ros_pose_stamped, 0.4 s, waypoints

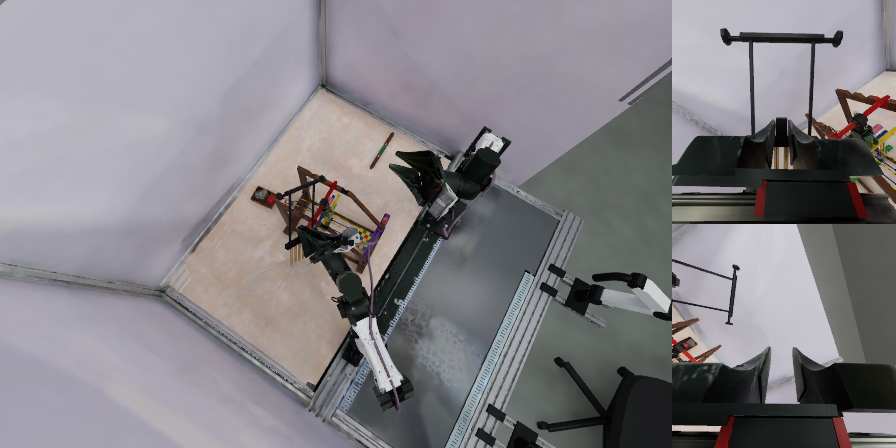R 189 -73 616, 85 46 27, -4 -45 89, 33. L 320 150 444, 88 -41 24, -22 -79 -58, 18. Camera 128 300 1298, 15 -24 -96, -84 -54 1
right_pose: {position: {x: 0.1895, y: -0.0734, z: 0.6159}, orientation: {x: 0.405, y: 0.451, z: 0.749, w: 0.268}}
right_gripper: {position: 0.0330}
left_pose: {position: {x: 0.3201, y: 0.1498, z: 0.4438}, orientation: {x: -0.530, y: 0.316, z: -0.783, w: 0.077}}
left_gripper: {position: 0.0180}

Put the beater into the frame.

right_pose: {position: {x: 0.1893, y: -0.0748, z: 0.6168}, orientation: {x: 0.405, y: 0.450, z: 0.749, w: 0.269}}
right_gripper: {position: 0.0344}
left_pose: {position: {x: 0.3004, y: 0.1017, z: 0.4830}, orientation: {x: -0.446, y: 0.267, z: -0.852, w: 0.057}}
left_gripper: {position: 0.0000}
